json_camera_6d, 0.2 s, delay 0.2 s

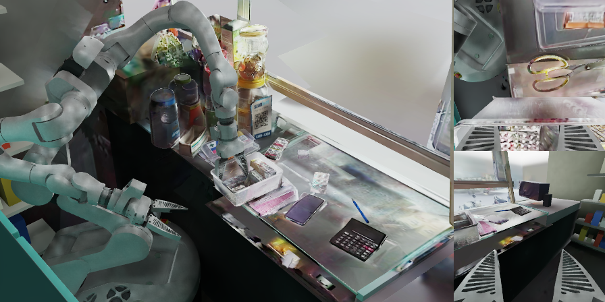R -147 234 1672, 92 36 14, -9 56 -83, 119. L 21 108 1971, 10 89 44, 82 -32 47, 118. Camera 1236, 0 -83 -56
{"right": {"position": [-0.147, 0.234, 1.672], "rotation": [0.373, -0.749, -0.547, -0.092, 0.557, -0.825], "gripper": 0.119}, "left": {"position": [0.021, 0.108, 1.971], "rotation": [-0.565, -0.314, 0.763, 0.819, -0.322, 0.475], "gripper": 0.118}}

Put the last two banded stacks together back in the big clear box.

{"right": {"position": [-0.147, 0.234, 1.672], "rotation": [0.373, -0.749, -0.547, -0.092, 0.557, -0.825], "gripper": 0.119}, "left": {"position": [0.022, 0.085, 1.954], "rotation": [-0.565, -0.313, 0.763, 0.819, -0.322, 0.474], "gripper": 0.119}}
